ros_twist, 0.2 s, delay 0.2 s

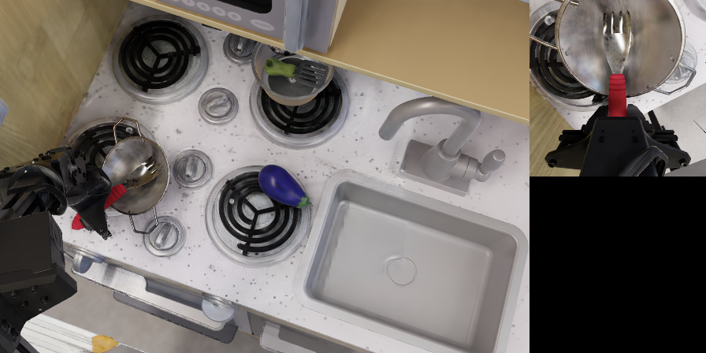R 214 132 107, 1 1 -100, -56 -83 -2, 23. Camera 82 -136 888, 29 10 -95, 31 -95 0

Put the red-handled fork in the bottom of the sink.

twist: {linear: {x: 0.002, y: 0.000, z: 0.059}, angular: {x: 0.00, y: -0.01, z: 0.01}}
gripper: {position: 0.000}
